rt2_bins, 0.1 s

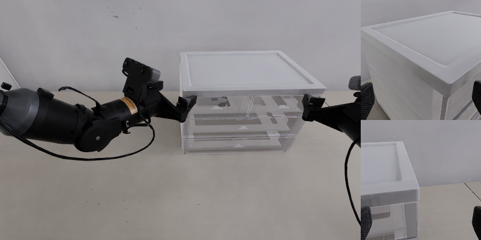R 330 -358 223, 97 -18 -17, -18 -98 1, 99. L 368 1 222, 77 -62 -18, -63 -78 0, 99. Camera -2 -14 458, 75 0 -66, 0 -100 0

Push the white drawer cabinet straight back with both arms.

0 130 128 128 128 128 128 0 129 127 129 128 128 128 0
